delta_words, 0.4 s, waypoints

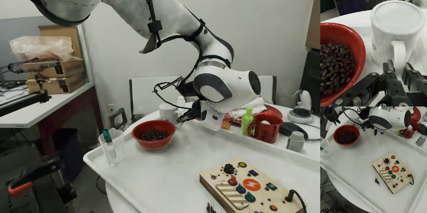R 56 364 710, -55 58 60, 74 0 68, 16. Camera 425, -3 39 92, 100 8 0

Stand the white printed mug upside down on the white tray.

R up 1 away 1 tipleft 1 close 16
